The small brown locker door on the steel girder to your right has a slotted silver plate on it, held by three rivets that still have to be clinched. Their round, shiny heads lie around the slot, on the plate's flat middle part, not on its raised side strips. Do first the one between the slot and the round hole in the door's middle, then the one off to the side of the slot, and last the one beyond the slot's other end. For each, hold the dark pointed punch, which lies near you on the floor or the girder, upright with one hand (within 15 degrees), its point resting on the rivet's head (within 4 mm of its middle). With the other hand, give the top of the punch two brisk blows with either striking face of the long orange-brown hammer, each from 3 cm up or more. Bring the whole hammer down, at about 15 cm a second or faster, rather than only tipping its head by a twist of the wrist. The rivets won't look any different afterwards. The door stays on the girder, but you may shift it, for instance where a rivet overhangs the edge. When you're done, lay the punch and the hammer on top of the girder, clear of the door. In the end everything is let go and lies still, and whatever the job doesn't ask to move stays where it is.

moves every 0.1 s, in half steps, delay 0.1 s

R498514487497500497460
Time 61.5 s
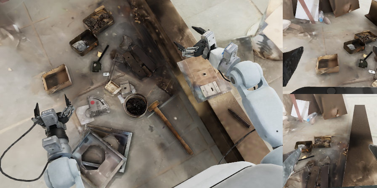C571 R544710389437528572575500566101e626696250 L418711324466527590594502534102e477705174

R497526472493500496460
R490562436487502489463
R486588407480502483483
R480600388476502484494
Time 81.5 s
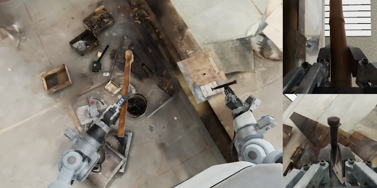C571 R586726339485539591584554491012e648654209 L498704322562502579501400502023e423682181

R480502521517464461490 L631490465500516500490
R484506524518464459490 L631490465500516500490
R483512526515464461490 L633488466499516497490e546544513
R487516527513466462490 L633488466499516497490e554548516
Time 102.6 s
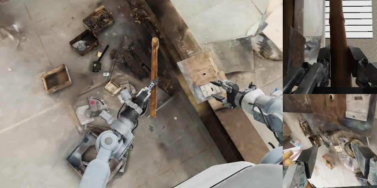C571 R565722337447561559516575436055e628679206 L518713342558502582501400502023e445701196

R389476535549496516500
R389480537547496516500e475524504
R389480537549496518500e495526528
R397488531544496514500
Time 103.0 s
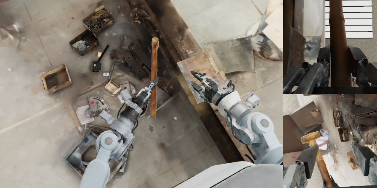C571 R544715346441529576508595470055e619685204 L518713342558502582501400502023e445701196

R406492528540496513500
R424488527534498511500e498536556
R440496522524498510500e519526563
R456502511515496505500
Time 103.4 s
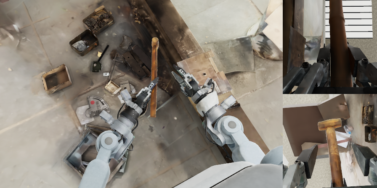C571 R531713351439506579501600493055e616691211 L518713342558502582501400502023e445701196

R472502508509498503500
R488502504e513504523
R493502502e517498518
R494502498
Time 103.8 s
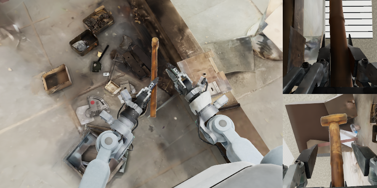C571 R526713353438500579499600499055e618693217 L518713342558502582501400502023e445701196

hold
hold
hold
R482500503
R466500506500496500500
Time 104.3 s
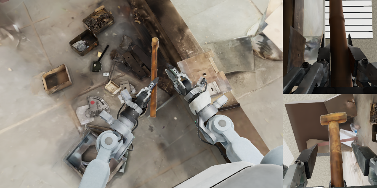C571 R525713353438500579499600499055e619693218 L518713342558502582501400502023e445701196

R447500508500494500500e503516543
R438500509498492499500e502518551
R448500504498492499500
R467498504
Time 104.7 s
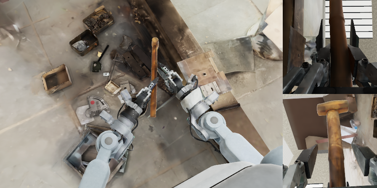C571 R515712354435501576499600498055e618696225 L518713342558502582501400502023e445701196

R485502501500500500460
R494502500500500500460e507500511
R498502499500500500460e511496510
R498500499500498500475
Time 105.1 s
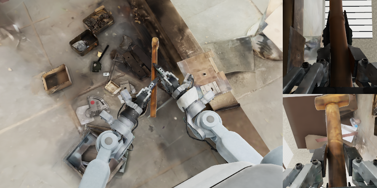C571 R513713355435501576499600498024e618697227 L518712342558502581500400502023e445701196

R498498499500500500477
R500498500500500500477
R500498500500500500477
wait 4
L500502500500500500534
L500502500500500500534
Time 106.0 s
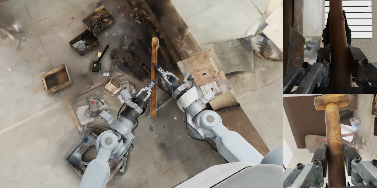C571 R513713355435501576500600498023e618697228 L518712342558502582500400502024e445701196

L500502500500500500529
L501504498500500500511
L501504498
L501506498
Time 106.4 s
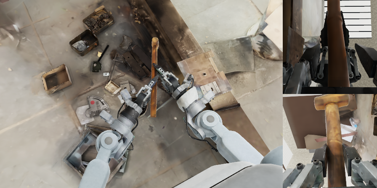C571 R513713355435501576500600498023e618697228 L518712342558501582500400501055e445701196

L501504498
hold
L487502500
L473502499
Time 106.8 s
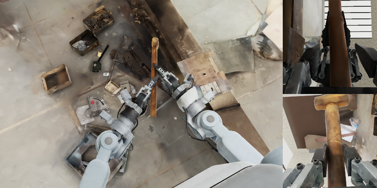C571 R513713355435501576500600498023e619697228 L518712342558501582500400501055e445701195

R516498508 L432502495
R533500515e529488516 L403498489
R557508557506496483490e545486549 L398500477
R567518590509492465490 L415498464
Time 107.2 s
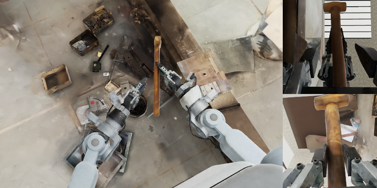C571 R518714358433503574503600498023e623695233 L502712339558501582500400501055e438696191

R555518615514492452490 L440500459
R529518615516490446490 L454498462
R517518613514488446490 L473496474
R517520613514488446490 L482498484
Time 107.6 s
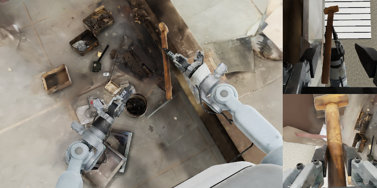C571 R526720379431522569539592509023e630692254 L492713332558502582501400502055e432691185

R517518615516488446490 L494496492
R519520616514488446490 L497498495
R520520618514490446490
R521518621516490446490e470476610 Le484490505
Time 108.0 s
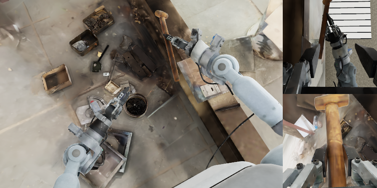C571 R529725397436540566566572521023e630688274 L491713331558502582500400502055e431690183

R520518618515490448490 Le483488507
R522518619513490447490
R522516619514490446490
R523514621516490446490
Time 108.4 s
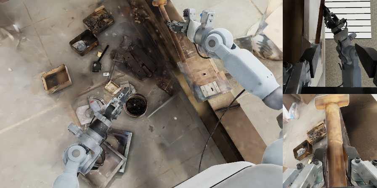C571 R533731421450558565587534536023e621681297 L491713331558501582500400502055e430689184

R519532616514492450490e438452598
R519556607512492451490e426454589
R518572573509496467490
R515576543505500485490 Le487492506
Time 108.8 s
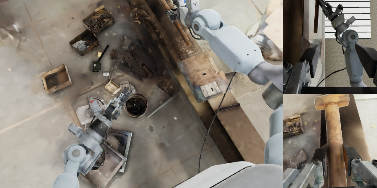C571 R535739439463565567590506544023e611675312 L491712331558501582500400502055e429689184

R515562518500502494490 Le487490506
R513540511
R508512513
R506504513
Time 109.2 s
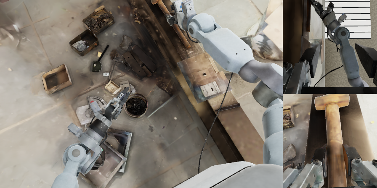C571 R537750441466567566590502544023e605676314 L491712331558501582500400501055e428688184

R506504508
R506502508
R506502506503502499514
R507502504503502499512
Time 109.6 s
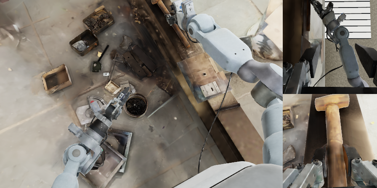C571 R536751442466566567590502544024e604676315 L491712331558501582500400501055e428688184

R507502504501502498510
R509506503
R509506503
R508502503
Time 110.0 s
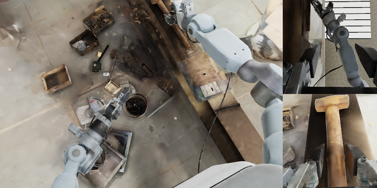C571 R537751442466566567590501544034e604676315 L491712331558501582500400501055e428688185

hold
hold
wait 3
R503486497500500500516
R504472493500500500516
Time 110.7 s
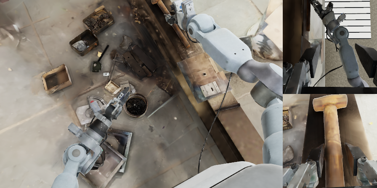C571 R537750442467566567590501543036e605676314 L491712331558501582500400501055e428688185

R507438479502500501512
R507414465
R504408455
R500416448
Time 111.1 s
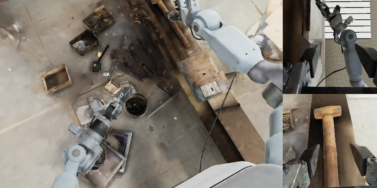C571 R541735437468566568591500542050e615673312 L491712331558501582500400501055e428688185

R502440448e559468486
R502452456e553462492
R499470470
R494480479
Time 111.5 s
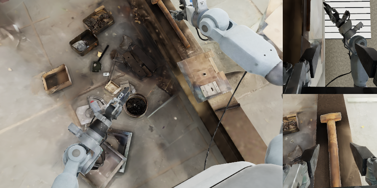C571 R542725430468565568590500543050e624668309 L491712331558501582500400501055e428688185

R496496486
R500500494e508488503
R499502496e505488504
hold
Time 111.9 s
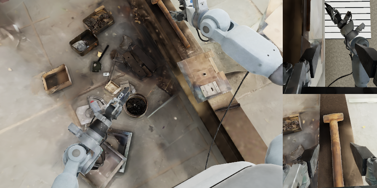C571 R542725428467566568590500543050e626666309 L491712331558501582500400501055e428688185

hold
hold
hold
hold
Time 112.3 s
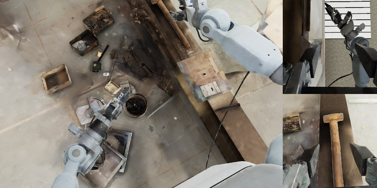C571 R542724428467566568590500543050e626666309 L491712331558501582500400501055e428688185

hold
hold
hold
hold
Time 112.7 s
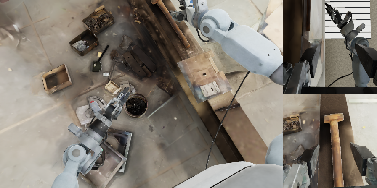C571 R542724428467566568590500543050e626666309 L491712331558501582500400501055e428688185

hold
hold
hold
hold
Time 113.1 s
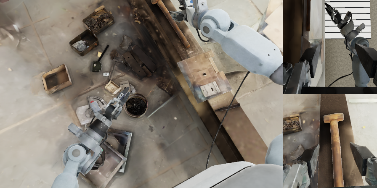C571 R542724428467566568590500543050e626666309 L491712331558501582500400501055e428688185

done
